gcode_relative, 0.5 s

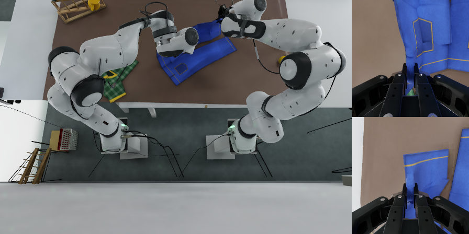R 611 -234 153, 45 33 -83, -76 -34 -55, 12. L 421 67 158, 42 34 -84, -71 -46 -54, 12. Camera -237 15 1139, 25 0 -97, 1 -100 0

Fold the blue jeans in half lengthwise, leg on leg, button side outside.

T1 G91 G1 X-56.2 Y-44.9 Z-11.7 A1.9 B-4.4 C1.2 S0.0
T2 G91 G1 X-63.3 Y-48.8 Z-17.6 A1.8 B-3.0 C1.4 S0.5
